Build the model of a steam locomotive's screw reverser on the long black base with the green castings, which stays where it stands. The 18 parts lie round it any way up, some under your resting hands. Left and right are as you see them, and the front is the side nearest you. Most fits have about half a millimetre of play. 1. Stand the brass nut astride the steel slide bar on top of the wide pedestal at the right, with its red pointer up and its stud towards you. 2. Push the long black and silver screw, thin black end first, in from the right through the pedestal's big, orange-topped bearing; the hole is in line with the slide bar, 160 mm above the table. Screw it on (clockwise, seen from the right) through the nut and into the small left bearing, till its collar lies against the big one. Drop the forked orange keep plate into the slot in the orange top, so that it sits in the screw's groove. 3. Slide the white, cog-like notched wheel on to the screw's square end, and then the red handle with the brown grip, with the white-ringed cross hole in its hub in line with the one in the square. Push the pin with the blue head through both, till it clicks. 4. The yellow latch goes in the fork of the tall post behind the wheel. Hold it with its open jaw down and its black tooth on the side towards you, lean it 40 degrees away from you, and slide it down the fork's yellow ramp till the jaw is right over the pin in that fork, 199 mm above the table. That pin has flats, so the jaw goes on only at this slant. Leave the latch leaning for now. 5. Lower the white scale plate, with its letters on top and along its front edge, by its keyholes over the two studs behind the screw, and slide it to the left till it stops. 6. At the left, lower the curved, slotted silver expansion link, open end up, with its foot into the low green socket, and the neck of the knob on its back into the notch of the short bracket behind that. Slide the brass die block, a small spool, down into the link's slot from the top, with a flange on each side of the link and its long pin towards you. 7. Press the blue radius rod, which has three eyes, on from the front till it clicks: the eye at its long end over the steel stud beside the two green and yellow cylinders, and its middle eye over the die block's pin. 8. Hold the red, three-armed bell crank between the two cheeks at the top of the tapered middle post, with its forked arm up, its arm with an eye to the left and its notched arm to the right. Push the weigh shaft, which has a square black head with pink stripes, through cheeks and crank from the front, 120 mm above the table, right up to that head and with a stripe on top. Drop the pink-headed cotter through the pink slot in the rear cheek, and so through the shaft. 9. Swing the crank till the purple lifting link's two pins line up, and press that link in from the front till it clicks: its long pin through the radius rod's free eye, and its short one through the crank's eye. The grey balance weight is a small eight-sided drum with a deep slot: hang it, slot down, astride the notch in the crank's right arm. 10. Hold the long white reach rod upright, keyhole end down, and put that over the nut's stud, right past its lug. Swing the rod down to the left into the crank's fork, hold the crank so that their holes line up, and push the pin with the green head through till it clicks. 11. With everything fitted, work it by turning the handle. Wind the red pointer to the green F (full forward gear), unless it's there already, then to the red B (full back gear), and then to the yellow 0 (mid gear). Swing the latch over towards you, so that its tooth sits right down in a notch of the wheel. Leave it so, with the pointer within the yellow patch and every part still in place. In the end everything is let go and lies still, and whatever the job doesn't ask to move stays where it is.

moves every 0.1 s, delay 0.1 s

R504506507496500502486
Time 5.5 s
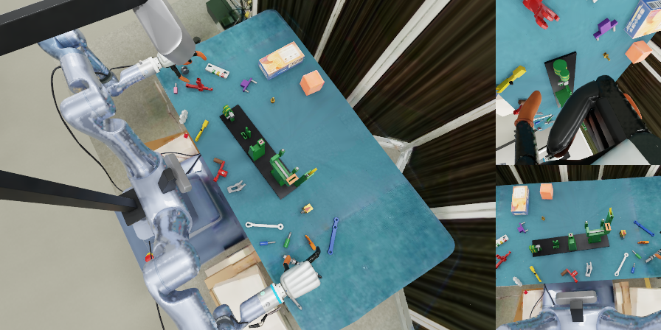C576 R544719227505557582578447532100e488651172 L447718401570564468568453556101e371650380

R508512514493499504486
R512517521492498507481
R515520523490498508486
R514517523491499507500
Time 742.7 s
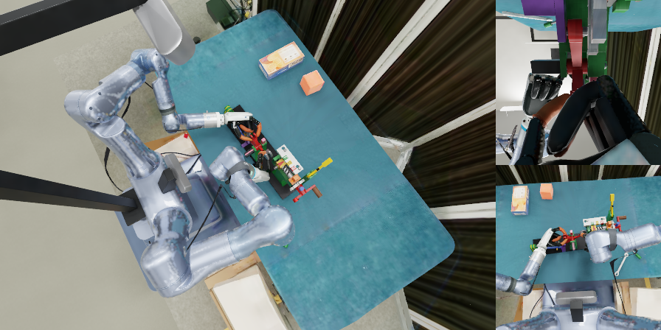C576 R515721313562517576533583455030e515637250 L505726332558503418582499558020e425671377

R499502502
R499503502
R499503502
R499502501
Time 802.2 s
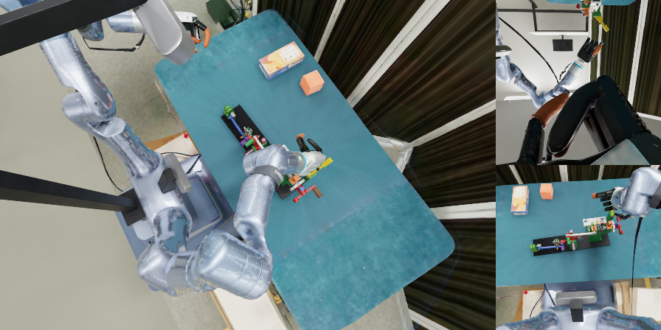C576 R544680316519513597578558477023e496597235 L463664382558503419582499558025e389600368

R522492488504492493500
R520496487504491493500
R522497485504486491500
R528501476504486490500
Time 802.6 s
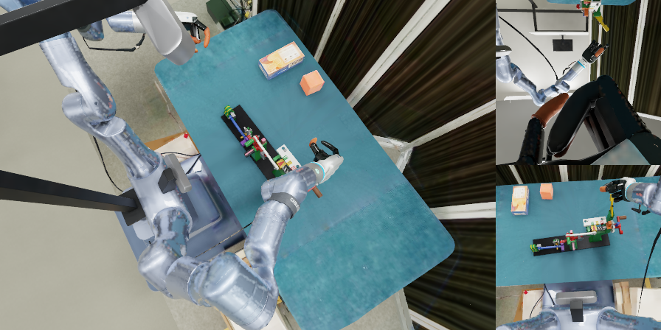C576 R553677311503506600587548494024e498598225 L463664382558503419582499558025e389600368

R524505477505486490500e515519468
R521512476505485489500e522534457
R518517475504484488500
R514523473503484489500
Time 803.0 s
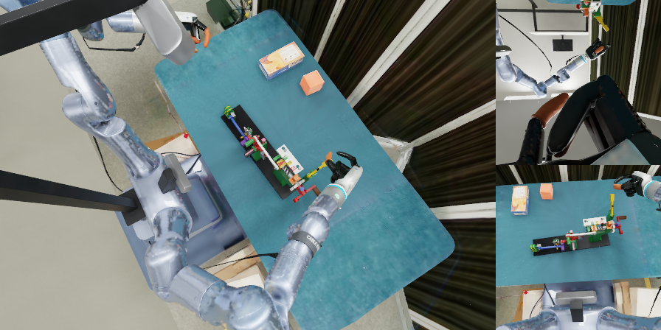C576 R564679302483500599593534516024e504608211 L463664382558503419582499558025e389600368

R513524473504486491500
R507517482503491495500
R504518485504492495500
R503522483504489493500
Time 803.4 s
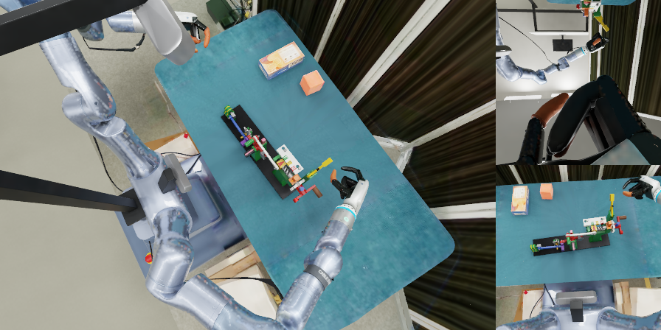C576 R568688292465500594592520534024e508627196 L463664382558503419582499558025e389600368

R505525479504492495500
R502524483504491495500
R500526483504490495500
R500529480504491495500
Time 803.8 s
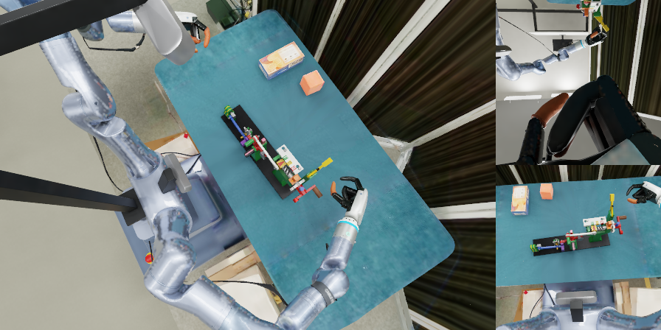C576 R571698284453500588588509547024e509644191 L463664382558503419582499558025e389600368

R498517489503494497500
R495518491502495498500
R496524487502494497500
R496531483502495498500
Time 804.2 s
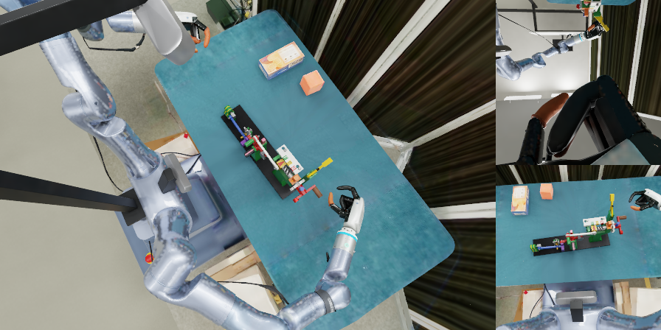C576 R571708277445501584584502555024e509656193 L463664382558503419582499558025e389600368

R495519492502496499500
R491516498
R490518498
R491519496
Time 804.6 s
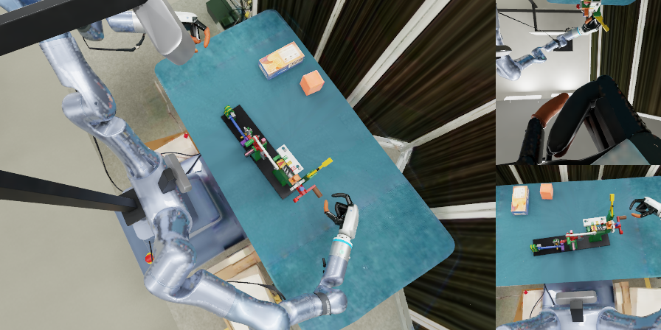C576 R569717273442501581581500558024e508665196 L463664382558503419582499558025e389600368

R494515497
R495510499
R494504503
R494501506
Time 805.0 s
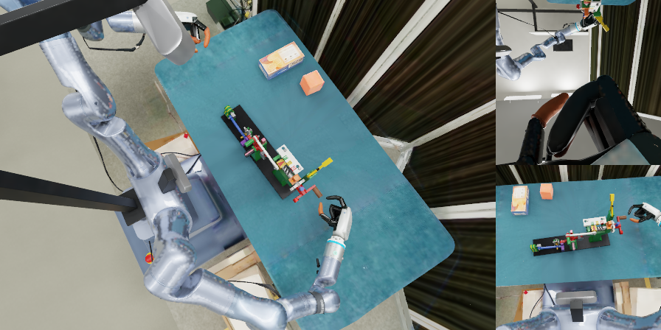C576 R566723272442501581581500558024e507669197 L463664382558503419582499558025e389600368

R495499507
R497498506
R497498506
R496499506
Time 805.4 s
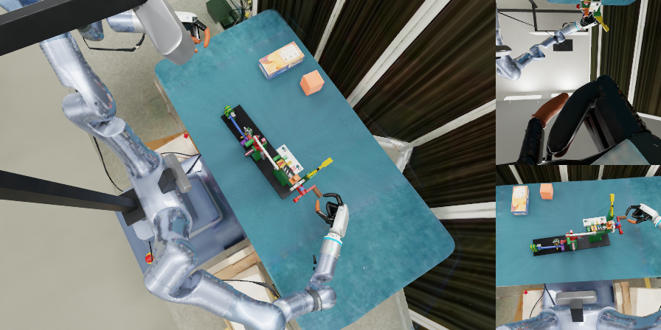C576 R564723274442500581581501558024e506669195 L463664382558503419582499558025e389600368

R497499505
R498498502
R499498501
R499499501
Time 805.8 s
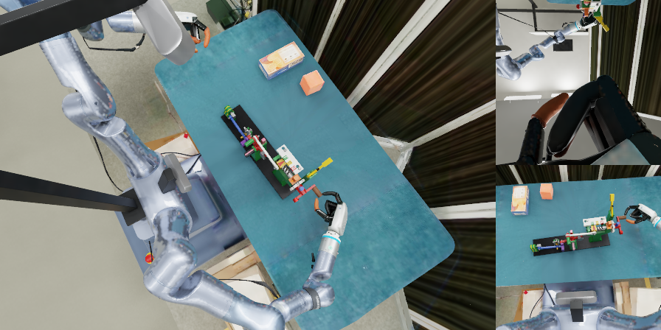C576 R564723275442501582582500558024e506669194 L463664382558503419582499558025e389600368

R499499502
R499499502
R499499502
R499499502
R499499502
R499499501
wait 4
R498500503
R496500505
R496501505
R499501502
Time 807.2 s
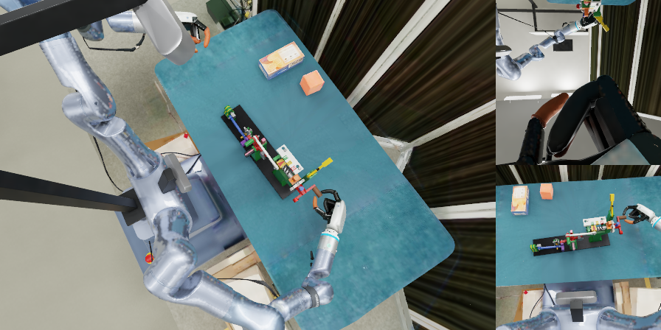C576 R562723277441500581581500559024e505669194 L463664382558503419582499558025e389600368

R499500502
R499500501
hold
hold
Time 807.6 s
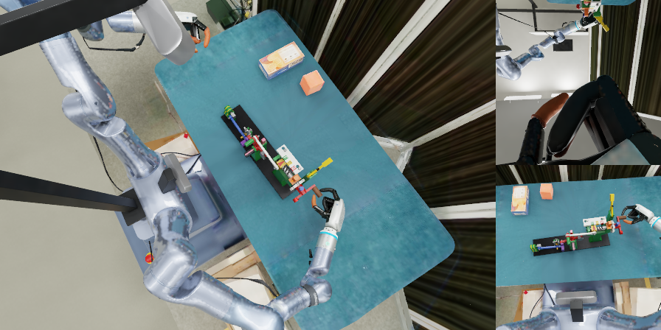C576 R561723278442500581581500558024e505669193 L463664382558503419582499558025e389600368

hold
hold
R500500500500500499492
R499500501500500499492
R500500501500500500479
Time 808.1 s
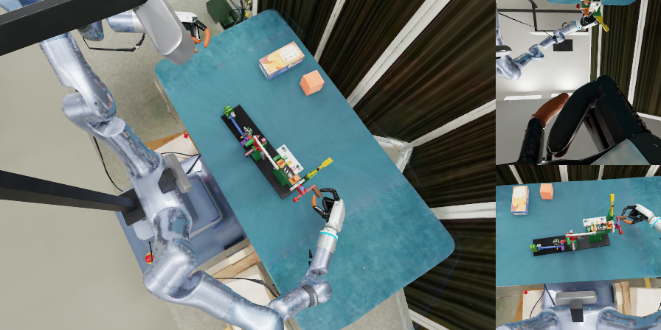C576 R561723278442501581581500558024e505669193 L463664382558503419582499558025e389600368

R500501500500500500481
R499502500499500500487
R499502500499500500487
R499501500500499500487
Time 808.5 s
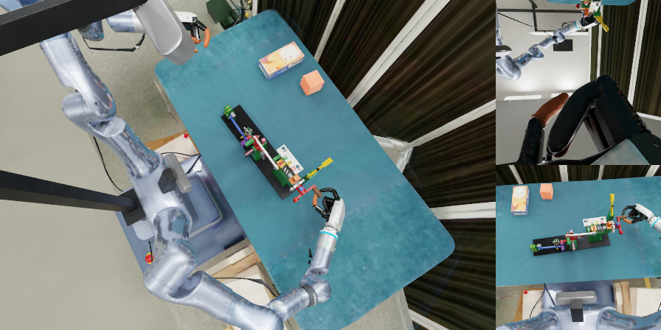C576 R561723279442501581581499558017e505669193 L463664382558503419582499558025e389600368

hold
hold
R499502500
R499502500
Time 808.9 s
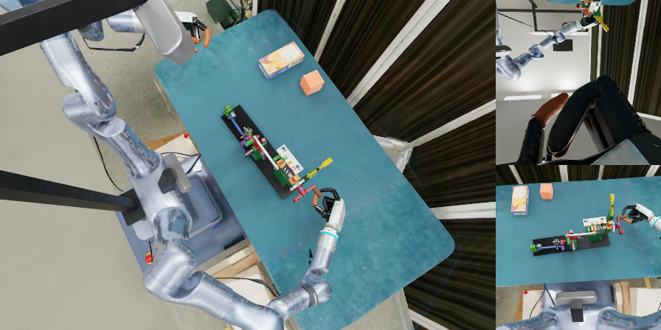C576 R562723278442500581581499558017e505669193 L463664382558503419582499558025e389600368

hold
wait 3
R499498499
R498495499
R496491498
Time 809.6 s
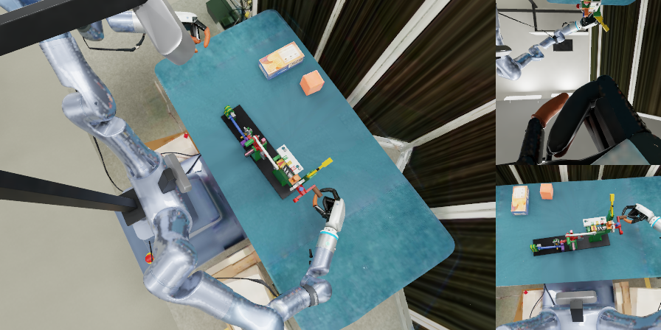C576 R561723278441501581581499559017e505668193 L463664382558503419582499558025e389600368

R495488497
R494488495
R493489494
R492491493
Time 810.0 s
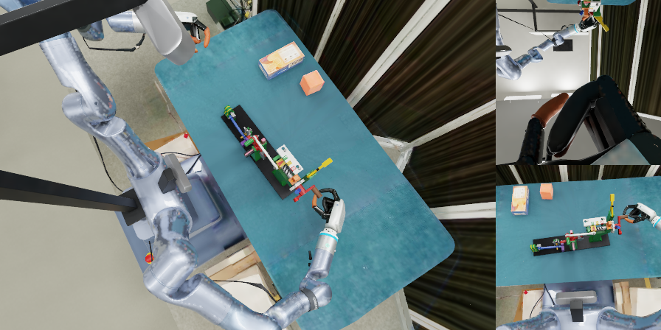C576 R559718277441500581581499559017e504665189 L463664382558503419582499558025e389600368

R491493493
R492496493
R494497494
R496499496
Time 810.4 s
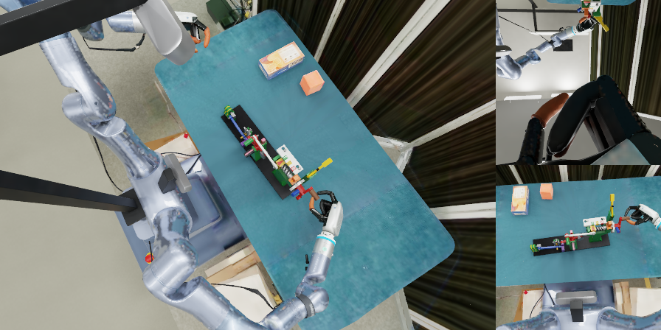C576 R556715275441500581581499559017e501662185 L463664382558503419582499558025e389600368

R499501498
hold
hold
hold
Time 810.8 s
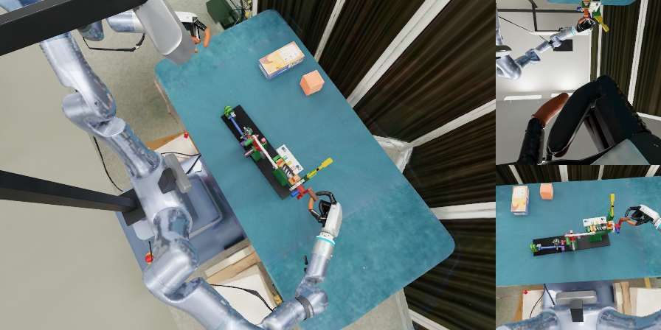C576 R555715274441500581581499559017e501662184 L463664382558503419582499558025e389600368

R503502501
R505502503
R508505505
R509507506
R508509506
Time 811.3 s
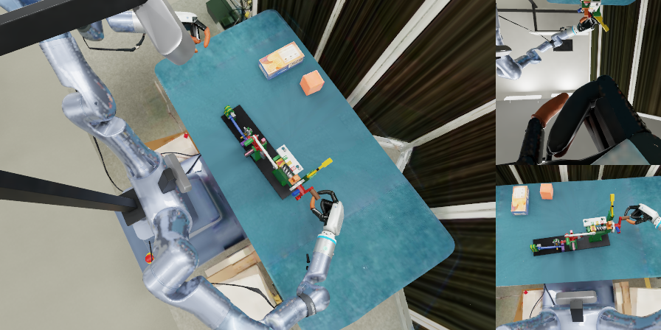C576 R558716276441500581581499559017e502663187 L463664382558503419582499558025e389600368

R508510505
R506511504
R505512504
R504513503
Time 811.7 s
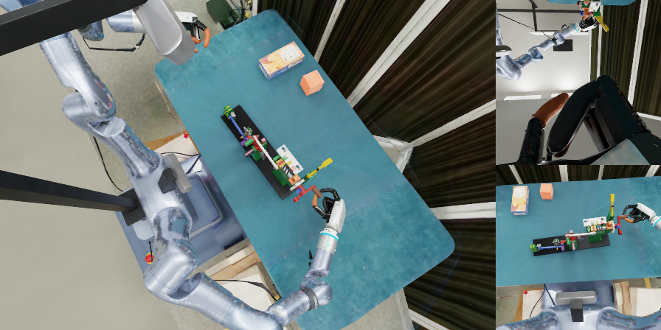C576 R561720278441500581581499559017e504666191 L463664382558503419582499558025e389600368

R502514502
R500514500
R499513499
R497512498
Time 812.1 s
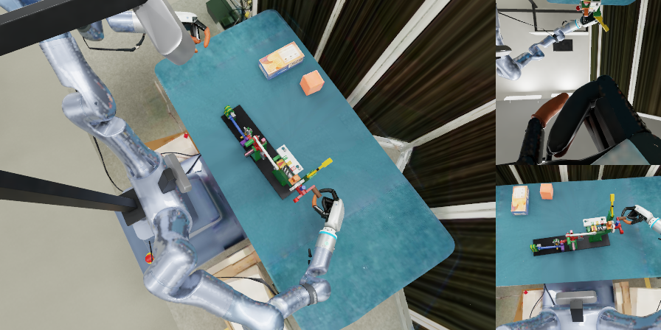C576 R561726278441501581581499559017e505671195 L463664382558503419582499558025e389600368

R496512498
R494510497
R493509496
R493507494
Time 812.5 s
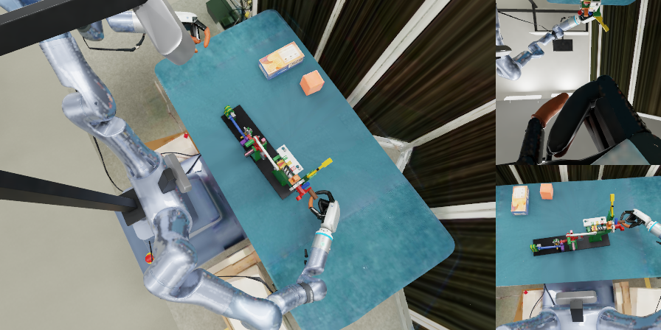C576 R559732277441501581581500559017e504674196 L463664382558503419582499558025e389600368

R492505494
R491504493
R491502493
R491500492
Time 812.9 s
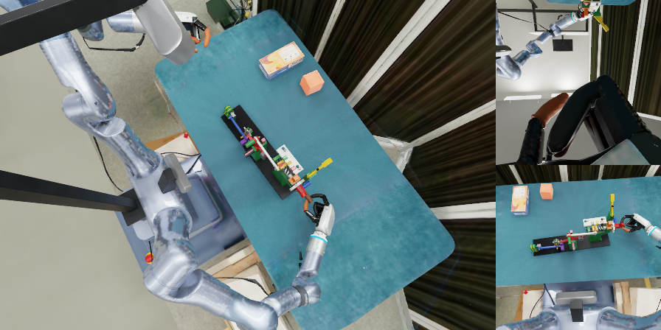C576 R555735274441501581581500559017e501675193 L463664382558503419582499558025e389600368

R491498492
R491496492
R491494492
R492492493
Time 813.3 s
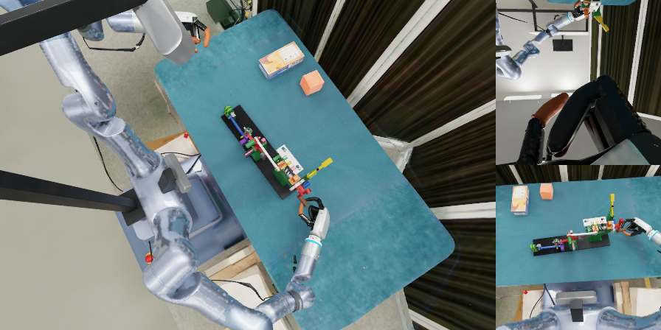C576 R551735271441501581581500559017e498675189 L463664382558503419582499558025e389600368

R492491493
R493489494
R494487494
R496486495
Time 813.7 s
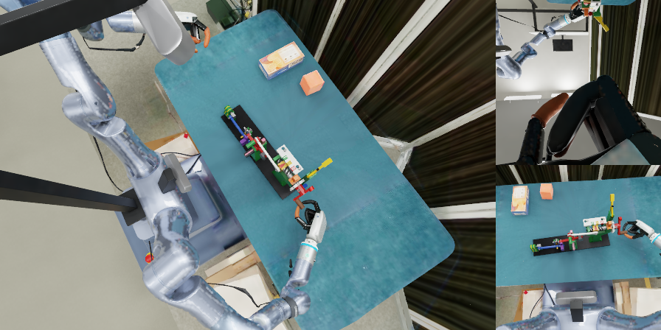C576 R547732268441501581581500559017e495672184 L463664382558503419582499558025e389600368

R497485496e492493489
R499484498e493493490
R500483499
R502482500
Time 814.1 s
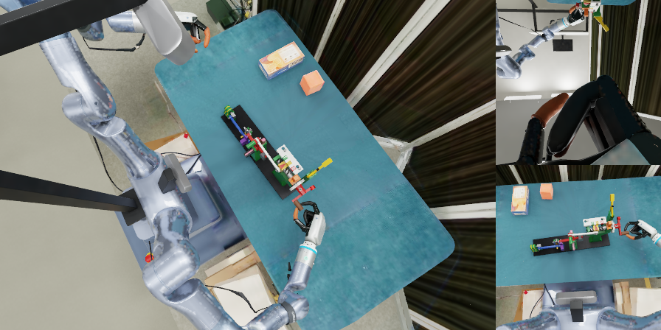C576 R545727267441501581581500559017e492669180 L463664382558503419582499558025e389600368

R504482501
R506482503
R507482504
R509482506
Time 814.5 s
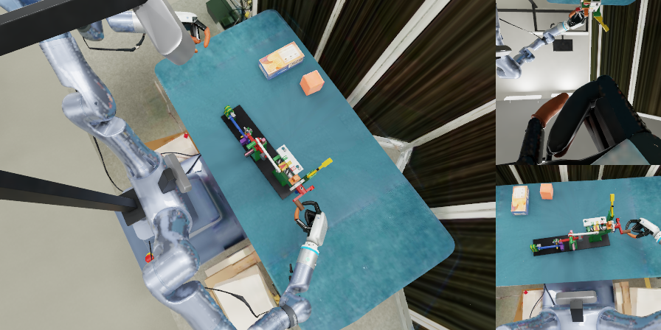C576 R545722267440501580580500560017e492665178 L463664382558503419582499558025e389600368

R511483507
R513485508
R513487509
R513490509
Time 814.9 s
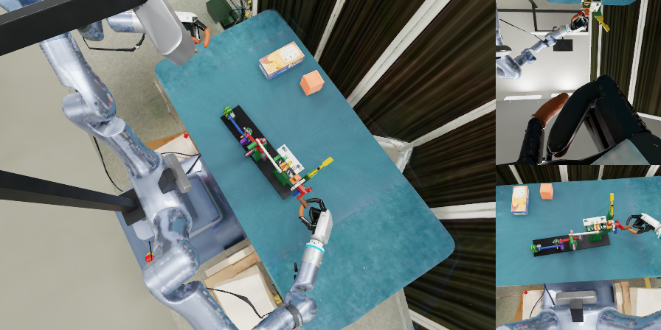C576 R548717269441501580580500559017e495662179 L463664382558503419582499558025e389600368

R512492509
R509495506
R507497505
R507498505
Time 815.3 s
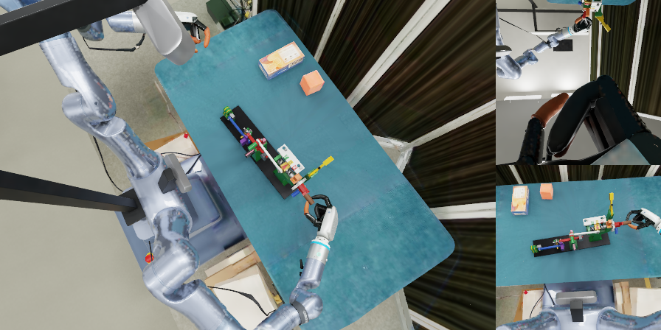C576 R552715272441501581581499559017e497661181 L463664382558503419582499558025e389600368

R507499505
R506500504
R505501504
R506502504
